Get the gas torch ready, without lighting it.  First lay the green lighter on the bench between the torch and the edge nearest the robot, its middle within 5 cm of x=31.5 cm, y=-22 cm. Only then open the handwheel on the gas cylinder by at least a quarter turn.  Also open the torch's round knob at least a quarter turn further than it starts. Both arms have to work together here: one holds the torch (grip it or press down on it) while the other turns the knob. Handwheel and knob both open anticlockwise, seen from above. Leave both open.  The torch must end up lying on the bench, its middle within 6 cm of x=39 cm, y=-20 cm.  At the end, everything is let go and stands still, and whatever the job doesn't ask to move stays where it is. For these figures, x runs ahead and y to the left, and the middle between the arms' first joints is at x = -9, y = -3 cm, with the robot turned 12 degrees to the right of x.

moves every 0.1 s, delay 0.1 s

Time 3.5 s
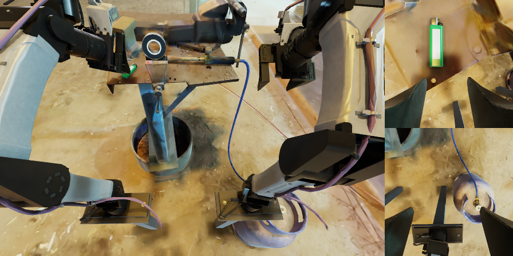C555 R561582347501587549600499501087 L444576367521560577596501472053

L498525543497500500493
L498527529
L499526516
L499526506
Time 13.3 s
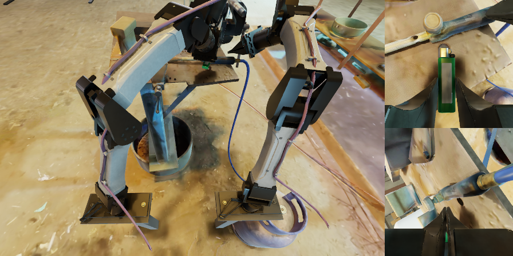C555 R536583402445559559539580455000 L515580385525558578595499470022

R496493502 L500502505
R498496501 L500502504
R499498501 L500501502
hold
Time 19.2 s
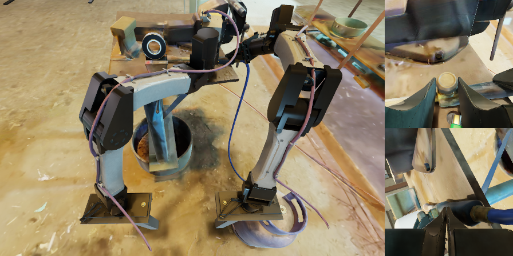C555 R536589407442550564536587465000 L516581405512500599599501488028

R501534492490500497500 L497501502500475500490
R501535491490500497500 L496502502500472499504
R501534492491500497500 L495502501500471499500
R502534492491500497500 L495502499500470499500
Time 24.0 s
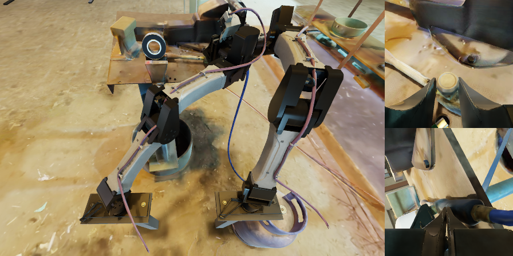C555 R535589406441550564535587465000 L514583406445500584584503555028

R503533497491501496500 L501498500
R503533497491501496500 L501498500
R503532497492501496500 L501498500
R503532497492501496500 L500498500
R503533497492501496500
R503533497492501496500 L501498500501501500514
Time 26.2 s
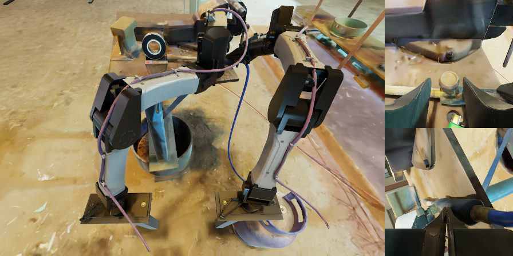C555 R535589406441550564535587465000 L515580404501500600600501499041

R504532497492501496500 L506505502500512500500
R504532498492501496500 L505507502499506501479
R504532498492501496500 L502510502498503501479
R504532498492501496500 L499510502499501501488
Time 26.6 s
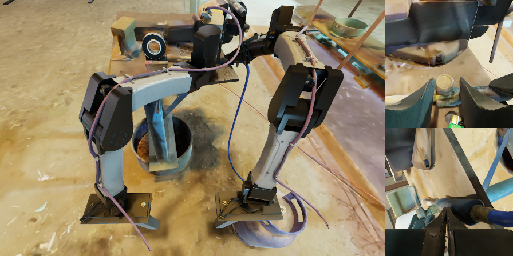C555 R535589406441550564535587465000 L516578404510499600600501490026

R504532498492501496500 L501509502499502501495
R504532498492501496500 L502509501499502501495
R504532498492501496500 L502509501498501501495
R504532498492501496500 L501510502498493501505
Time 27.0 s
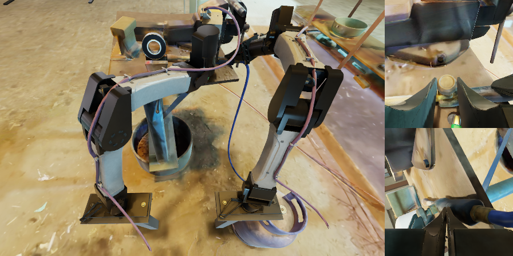C555 R535589406441550564535587465000 L516578404511499599599501489026

R504532498492501496500 L501510502498485501500
R504533498492501496500 L499509504498477501500
R504532498492501496500 L498510504499472501500
R504532498492501496500 L497511504499471500500
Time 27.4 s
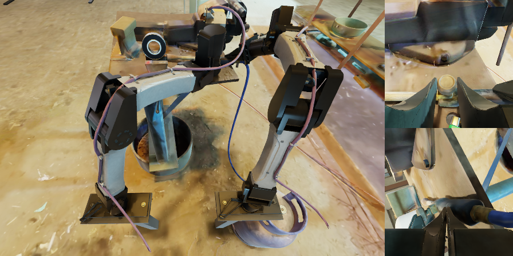C555 R535589406441550564535587465000 L516578404495500600600501505026

R504532498492501496500 L496511503499471500500
R504532498492501496500 L496511503499471500500
R504532498492501496500 L496512502499470500500
R504532498492501496500 L495512501500470500500
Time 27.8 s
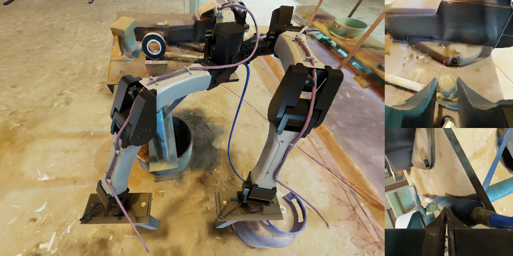C555 R535589406441550564535587465000 L516578406469500595595502531026

R504532498492501496500 L494513500500470500500
R504532498492501496500 L495513499500479500500
R504532498492501496500 L495513499500487500500
R504532498492501496500 L497513499499492501500
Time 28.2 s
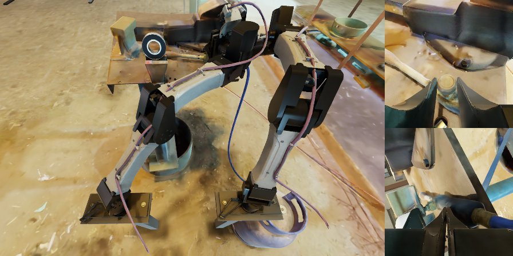C555 R535589406441550563535587465000 L515578406451499587587500549026

R504532498492501496500 L498513500499493501500
R504532498492501496500 L498513500499494501500
R504532498492501496500 L498513500498494501500
R504532498492501496500 L498513500498495502500
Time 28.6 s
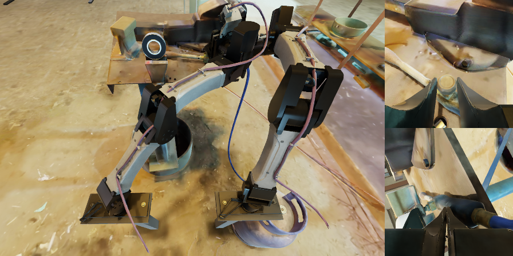C555 R535589406441550563535587465000 L515578406449499586586500551026

R504532498492501496500 L498512500499496501500
R504532498492501496500 L499512500498497502500
R505532499492501496500 L499512500497498503500
R504532499492501496500 L499511500498499503500
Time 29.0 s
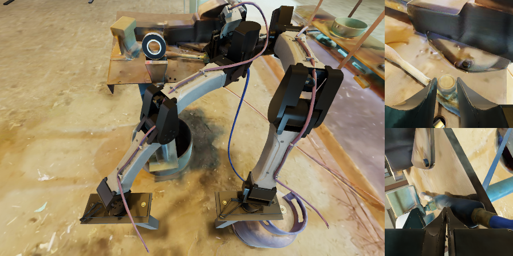C555 R535589405441550563535587465000 L515578406448499585585498552026

R505532499492501496500 L500511500498499502520
R505532499492501496500 L499512500497499504520
R504532499492501496500 L500506500498500502513
R504532499492501496500 L499493499
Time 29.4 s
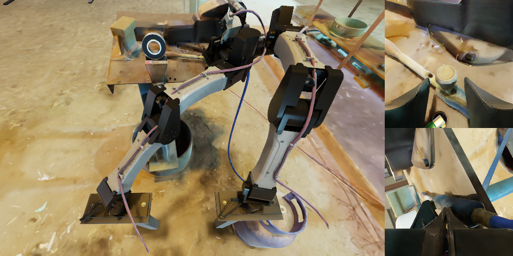C555 R535589405441550563535587465000 L516585406446500584584504554045

R504532499492501496500 L498485499502501498500
R505532499492501496500 L499485499503501497500
R505517498492501496500 L504481487502508497500
R505502498492501496500 L509479476500515497500
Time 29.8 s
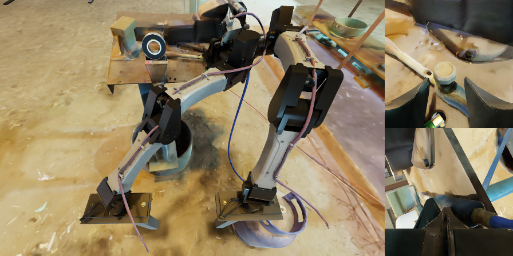C555 R535589405441551562535586463000 L515586406446500584584504554045

R505497501494501496500 L509476474500515497500
R511481500503502493514 L512469474498519494500
R516465496510503491510 L509467477494522494500
R522452491515504488520 L505462479493524491506
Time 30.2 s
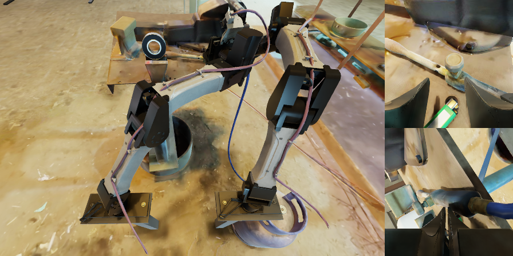C555 R535588403442558558538582456011 L516581397461506592592513538045

R526441485519505487512 L505456480494525486506
R531427481523506486520 L505455480494526486500
R526433485521505489513 L508468487496519488500
R522430483522504489508 L507468488495519489500
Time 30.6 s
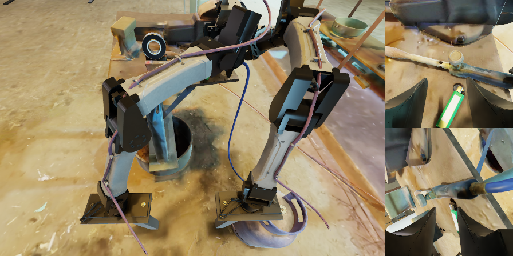C555 R542579400452558566545581462034 L516570390483518597598508516050

R514446486517502493500 L505477493497513492500
R512457489514502495500 L503478496500509492500
R508463492511501497500 L500477497503505493500
R506466492510501498500 L498478497503503494500
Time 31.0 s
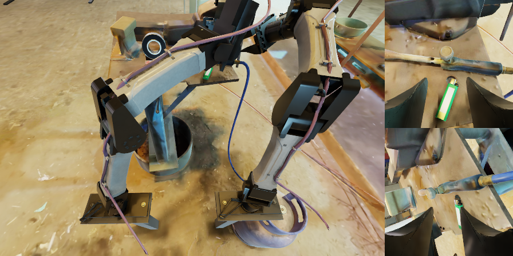C555 R544574398455557569549580466034 L518570389494524597600507505050

R505466493511501499500 L496479498503501495500
R505468494510501499500 L495481498503501495500
R504471493509501499500 L495483498503500496500
R501478495506500500500 L496487498502500497500
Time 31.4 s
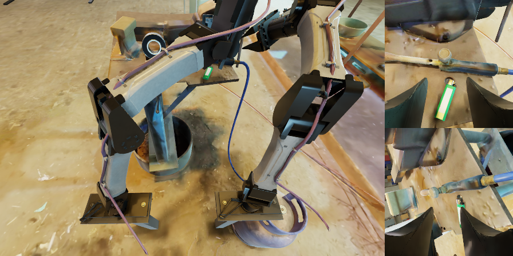C555 R546569397457553573550581471034 L518566389496522597600503504050

R499488497503499500500 L499494500
R499497500
R499502500 L501503501
R499504501 L502505501
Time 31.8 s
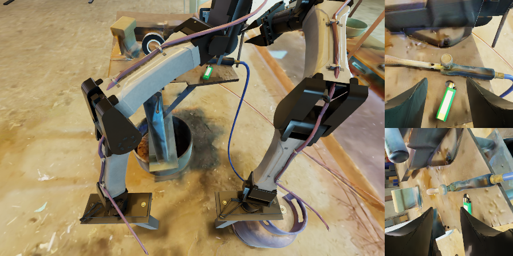C555 R546565396457550575550582474034 L517563388496521598600501504050

R500504501 L502505501
R500504501 L502505501
R500503502 L502505501
R501503502 L502505501
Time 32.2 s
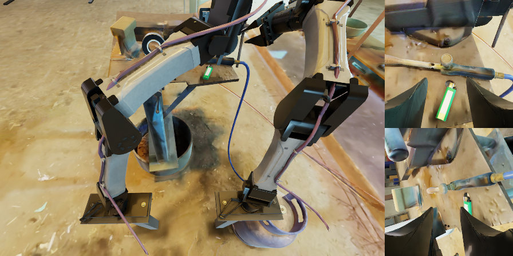C555 R545565395456550575550582474034 L517563388496521598600501504050

R501503502 L502505501
R501505502 L502505501
R501505502 L502504501
R500505502 L502504501
R500504502 L501504501
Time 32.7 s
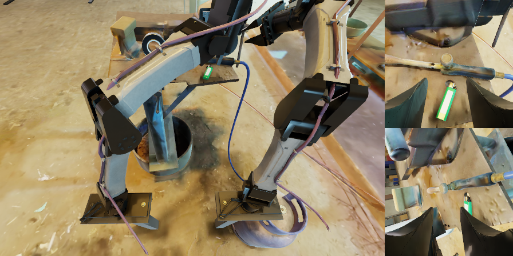C555 R545565396456550575550582474034 L517563388496521598600501504050

R500503501 L501503501
R500502501
hold
hold
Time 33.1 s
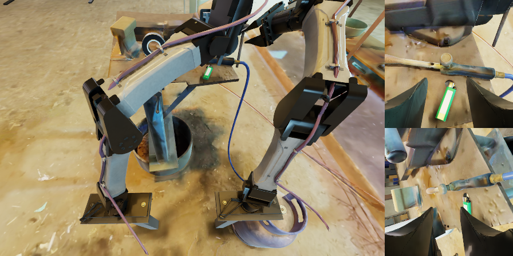C555 R546565396456551574550582474034 L517564388496521598600502504050

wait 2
R505504501499502500500
R518514504498505499500
R539530507496509497500
R562549508492514495500
R582565503489519492500
R599582495486522490500
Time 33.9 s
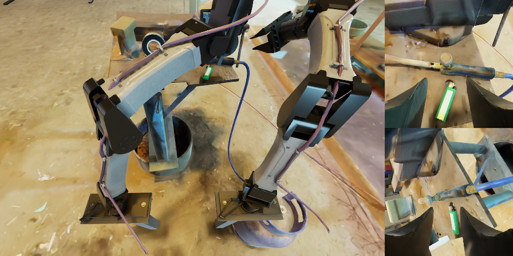C555 R562576398467555577548580464034 L517564388496521598600502504050

R611597480482525490500
R577572481486517492500
R578576467484517492500
R586585448482519491500
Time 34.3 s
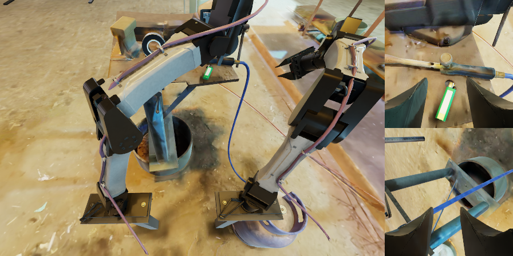C555 R593602393489569572542569441034 L517564388496521598600502504050

R566569454485515494500
R571583433480518495500
R567591414478519495500
R547572430482514497500
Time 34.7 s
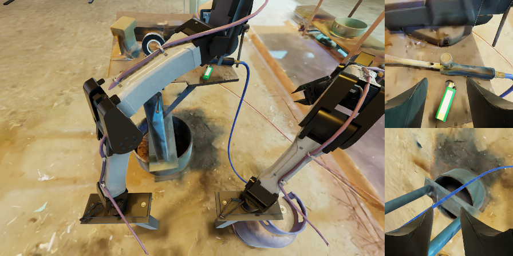C555 R618628373506580560530556423034 L517564388496521598600501504050

R543579410478516499500
R530581396477516500500
R517564416481512501500
R507567403479514503500
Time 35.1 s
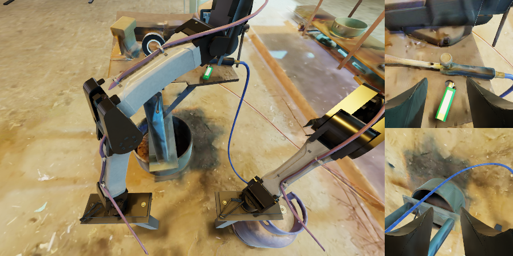C555 R631653341514591538510537408034 L517564388496521598600501504050

R493566398479513504500
R474571382477514509500
R461566382476514511500
R451554400479511511500
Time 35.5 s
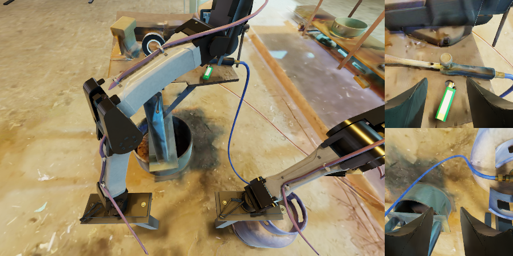C555 R627674308511598519491520402034 L517564388496521598600501504050

R447541419482508511500
R449530436485506510500
R457520453489504508500
R470512470492501506500
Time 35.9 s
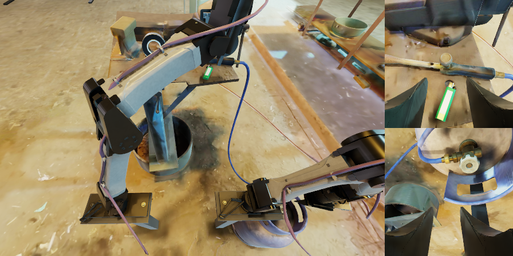C555 R611685286501600505480505402034 L517564388496521598600501504050

R483507483494500503500
R490504491495499502500
R492502494496499502500
R492502494497500502500
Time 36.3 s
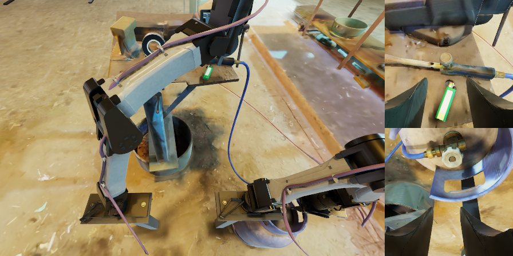C555 R609687283499600502480502402034 L517564388496521598600502504050

R492502495497500501500
R492502495497500501500
R494501496
R498500497
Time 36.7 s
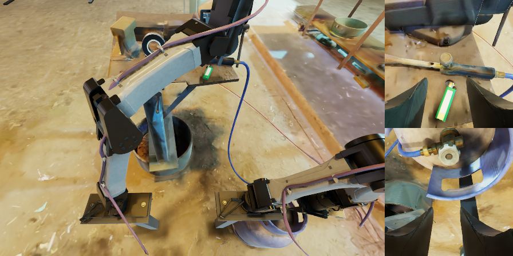C555 R607687282498600500480500402034 L517564388496521598600502504050

hold
hold
hold
hold
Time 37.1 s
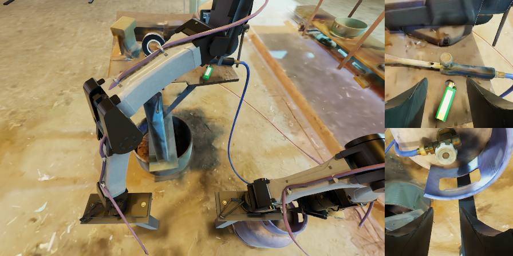C555 R607687282498600499480499402034 L517564388496521598600502504050

hold
R503513500500500500510
R504527500500500500510
R501538500500500502515
R501540500500500502510
R506539500500500501515
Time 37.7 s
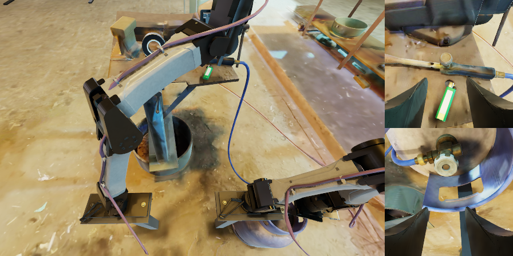C555 R607698282498600499480499402053 L517564388496521598600502504050

R511539500500500500510
R510535500500500500506
R507531500
R505525500
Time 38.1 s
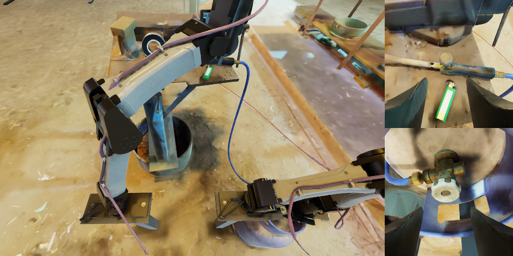C555 R608710282497600499480499402062 L517564388496521598600502504050

R505521500
R506515500
R506511500
R506507500
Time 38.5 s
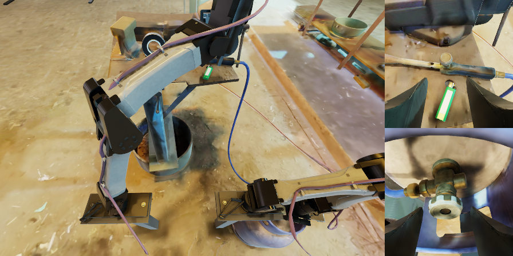C555 R608715282497600499480499402062 L517564388496521598600502504050

R506505500
R505504500500500499468
R506504500500500499468
R505504500500500500482
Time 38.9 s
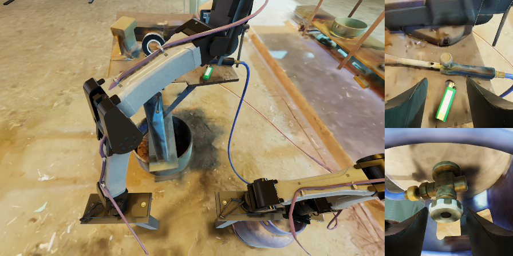C555 R608716282498600499480499402037 L517564388496521598600502504050

R504504500500500500494
R504504500500500500494
R504504500500500500494
R504504500500477500504
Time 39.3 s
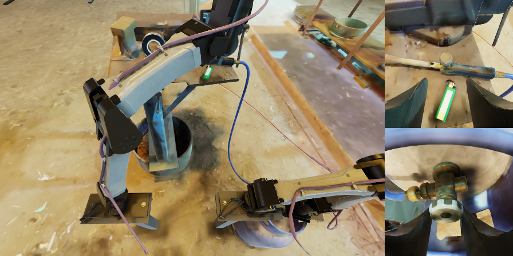C555 R608716282498600499480499402037 L517564388496521598600502504050

R504503500500455500500
R504503500500437500500
R504504500500427500500
R504504500501423500500
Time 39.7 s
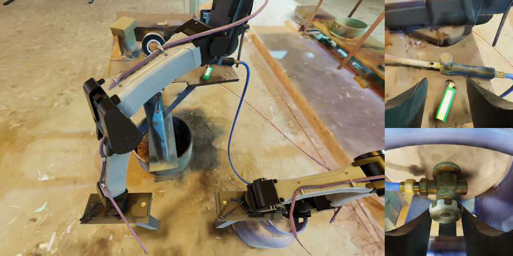C555 R608716281498600499528499404037 L517564388496521598600502504050

R503503500501421500500
R503503501502420500500
R502503502501419500500
R502503502501419501500
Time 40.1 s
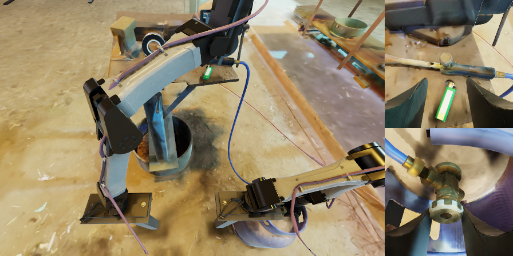C555 R608716280500600498587499450037 L517564388496521598600502504050

R501503502501419502500
R501503503501419502500
R500503504501418502500
R500503504501441502500
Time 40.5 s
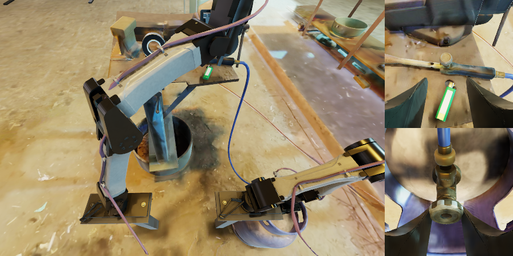C555 R609716280501600499597499526037 L517564388496521598600502504050

R499503504501463502500
R499503503501481502521
R498503503501490501521
R498503503501495501514
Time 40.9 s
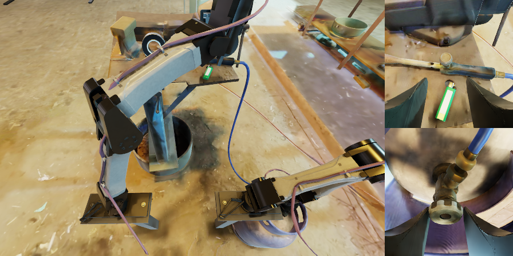C555 R610716280501600499585500553057 L517564388496521598600502504050

R496503502501498501500
R496502502
R497501501
R498488501
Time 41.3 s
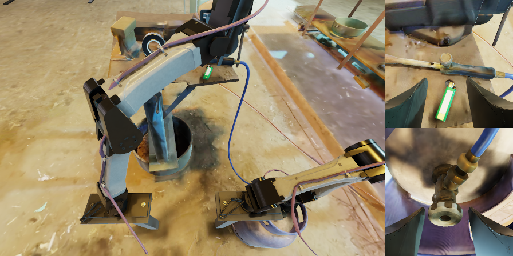C555 R609716280500600499583501555057 L517564388496521598600502504050

R498475502
R504455503
R510440504502500497500
R511434503501500496500
R512434504502500495500
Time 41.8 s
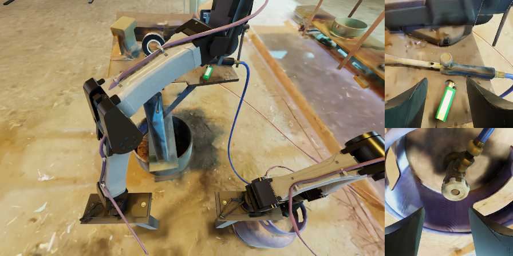C555 R606700279496600498583505555057 L517564388496521598600502504050

R511457503502501495500
R509478503501501495500
R502494502
R500496501
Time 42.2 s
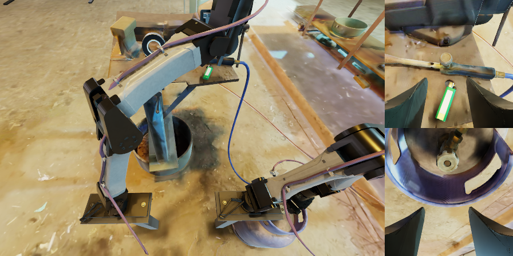C555 R609690280500600499583501556057 L517564388496521598600502504050

R500496501
R500496501
R501496501
R502496501
R501497501
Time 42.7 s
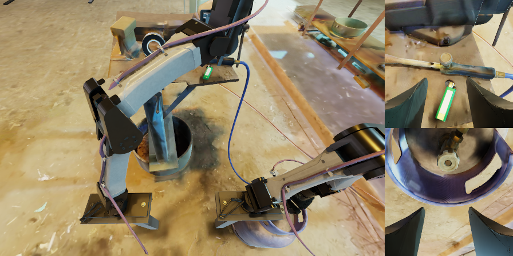C555 R609689280500600499583501556057 L517564388496521598600502504050

hold
hold
hold
hold
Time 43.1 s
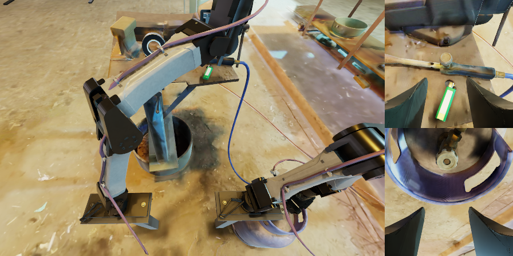C555 R609689280500600499584500555057 L517564388496521598600502504050

hold
hold
hold
hold
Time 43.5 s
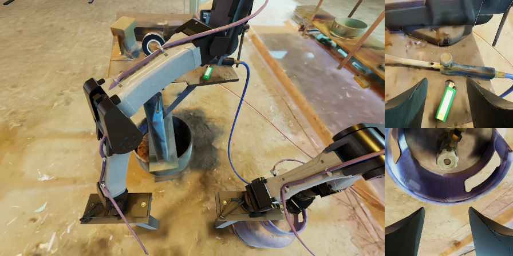C555 R609689280500600499584500554057 L517564388496521598600502504050

hold
hold
hold
hold
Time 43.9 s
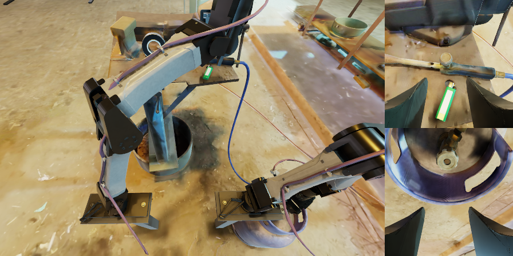C555 R609689280500600499584500554057 L517564388496521598600502504050

hold
hold
hold
hold
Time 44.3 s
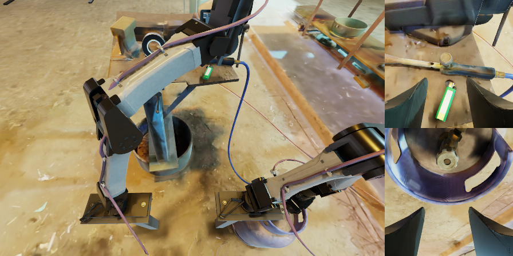C555 R609689280500600499584500554057 L517564388496521598600502504050

done
